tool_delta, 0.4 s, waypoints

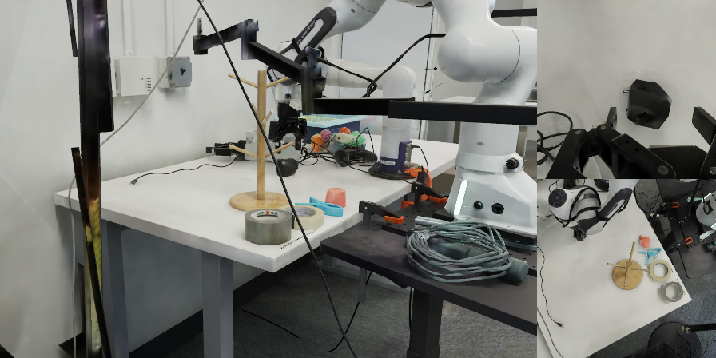R 68 313 1588, 1 100 -2, -74 -1 -67, 87. Camera 391, 0 25 97, 100 -1 0

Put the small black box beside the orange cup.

R493503552501498500499
